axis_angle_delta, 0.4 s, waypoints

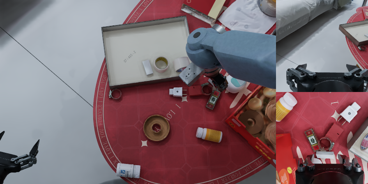R 469 -247 36, -1 -27 -96, 78 60 -18, 64. L 299 330 129, 77 -22 -59, -25 -97 3, 104. Camera 163 4 1101, 25 -1 -97, -2 -100 0

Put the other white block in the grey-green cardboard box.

right position: 0.0 -0.4 -1.2; rotation: 0.21 -0.23 -0.95 0.1; gripper: 2.4
